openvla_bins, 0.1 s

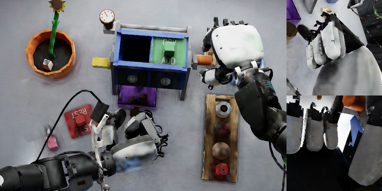R 136 -79 865, -75 -1 66, -9 99 -9, 37, tips 44 105 69, 46 42 75, 27 74 5, 40 74 -9, 51 73 -27. L -18 43 864, 5 -25 97, 100 9 -3, 37, tips 35 -104 70, 35 -42 72, 12 -75 5, 24 -76 -10, 38 -78 -26. Camera 890, 0 -27 -96

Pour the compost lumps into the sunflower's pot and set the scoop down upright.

128 128 128 128 128 128 116 128 128 128 128 128 128 128 128 128 128 128 128 128 128 128 128 128 128 128 128 128 0 129 132 127 128 125 127 128 128 128 128 128 128 128 128 128
